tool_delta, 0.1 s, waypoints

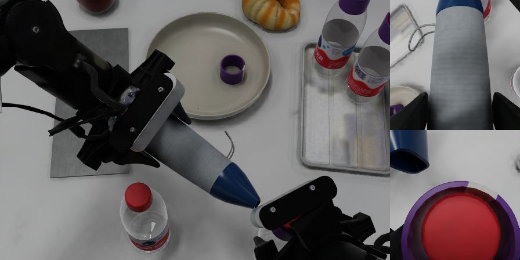R 107 570 150, -23 84 50, 89 -2 46, 56. L -36 511 250, 54 84 -6, -58 33 -74, 54. Camera 688, 0 89 45, 100 0 0

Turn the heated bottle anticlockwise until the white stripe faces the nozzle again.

R501494499533503455479 L500500500500500500475
